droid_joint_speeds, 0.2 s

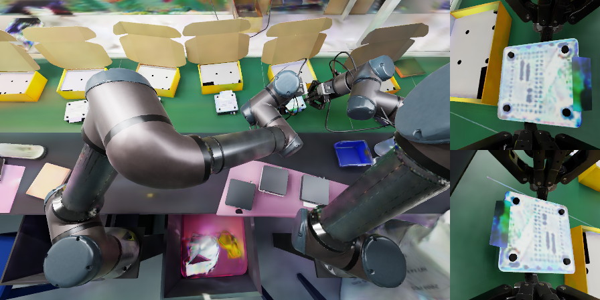R joints 67 -68 116 -145 -62 52, 610 -358 54, 29 38 -88, 89 22 39, 0. L joints 30 -43 75 -146 -74 -156, 598 -235 51, 43 -19 -88, -89 -22 -39, 0. Camera 72 5 750, 39 0 -92, 0 -100 0

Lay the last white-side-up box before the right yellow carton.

[-0.07, 0.05, -0.05, -0.02, 0.00, 0.02, 1.00, 0.02, 0.13, -0.22, 0.05, -0.05, 0.10, 1.00]
